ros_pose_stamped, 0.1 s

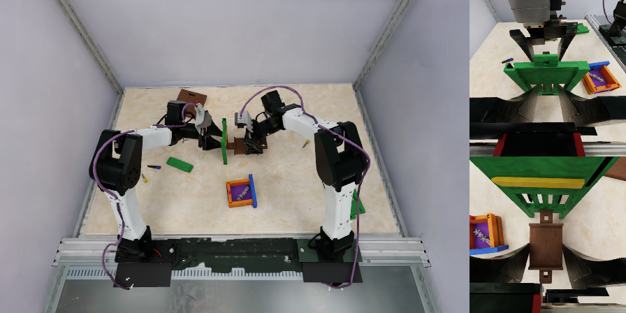R 384 -42 70, -1 77 -64, 100 0 -2, 72. L 383 47 106, -2 -98 -18, -100 2 0, 44. Camera -108 -19 862, 48 3 -88, 0 -100 -3
right_pose: {position: {x: 0.3843, y: -0.0424, z: 0.0700}, orientation: {x: -0.644, y: -0.637, z: -0.294, w: 0.304}}
right_gripper: {position: 0.0717}
left_pose: {position: {x: 0.3831, y: 0.0472, z: 0.1064}, orientation: {x: 0.536, y: -0.550, z: 0.448, w: 0.458}}
left_gripper: {position: 0.0438}

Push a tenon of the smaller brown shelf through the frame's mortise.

right_pose: {position: {x: 0.3824, y: -0.0294, z: 0.0711}, orientation: {x: -0.649, y: -0.630, z: -0.301, w: 0.301}}
right_gripper: {position: 0.0601}
left_pose: {position: {x: 0.3817, y: 0.0463, z: 0.1064}, orientation: {x: 0.532, y: -0.551, z: 0.447, w: 0.462}}
left_gripper: {position: 0.0315}
